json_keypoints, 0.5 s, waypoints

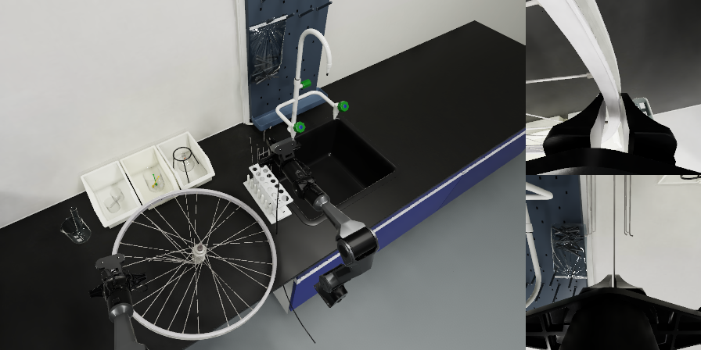R 449 -348 348, 100 -9 1, 9 100 0, 3. L 377 304 133, 61 7 -79, 13 97 19, 14. Camera -236 142 1235, 51 -34 -79, -56 -83 0
{"right": {"points": [329.9, -337.9, 346.6, 448.4, -360.0, 347.7, 450.5, -336.9, 347.6]}, "left": {"points": [304.3, 295.4, 227.9, 379.5, 320.6, 136.2, 375.1, 287.1, 129.8]}}

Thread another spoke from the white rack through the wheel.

{"right": {"points": [309.4, -279.6, 366.9, 429.8, -279.3, 366.7, 428.1, -259.3, 366.8]}, "left": {"points": [304.3, 295.3, 227.9, 379.2, 318.0, 135.8, 375.4, 289.7, 130.3]}}
